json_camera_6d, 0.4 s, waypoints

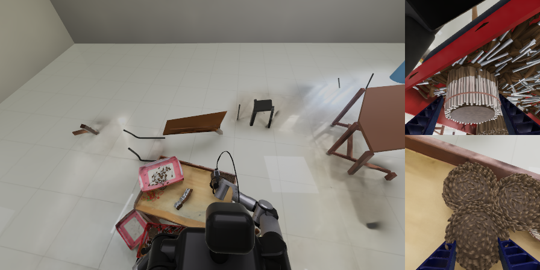R 115 380 1321, -7 8 99, 99 -13 8, 48. L -217 837 1190, 30 44 84, -74 -45 50, 77. Camera 1302, -1 -64 -77
{"right": {"position": [0.115, 0.380, 1.321], "rotation": [-0.140, -0.988, 0.071, 0.988, -0.134, 0.078], "gripper": 0.048}, "left": {"position": [-0.217, 0.837, 1.190], "rotation": [-0.603, 0.774, -0.192, -0.738, -0.450, 0.503], "gripper": 0.077}}

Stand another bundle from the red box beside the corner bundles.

{"right": {"position": [0.115, 0.381, 1.321], "rotation": [-0.138, -0.988, 0.074, 0.988, -0.132, 0.079], "gripper": 0.060}, "left": {"position": [-0.217, 0.836, 1.190], "rotation": [-0.604, 0.774, -0.190, -0.737, -0.451, 0.504], "gripper": 0.036}}
